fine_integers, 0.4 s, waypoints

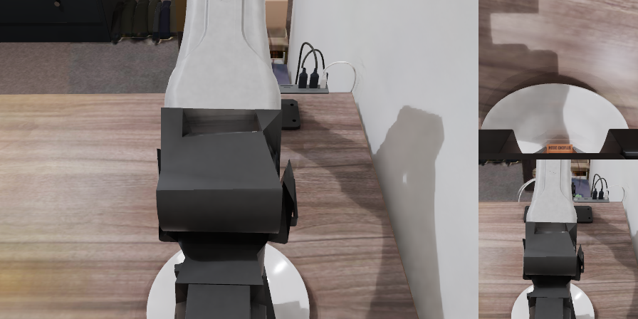R 333 -15 30, -2 0 -100, 15 -99 -1, 27. Camera 552 1 466, -70 0 -72, 0 100 0
33322,-1468,2956,-31271,-2307,373,2720

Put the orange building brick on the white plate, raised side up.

33530,-968,2442,-31265,-2361,259,0
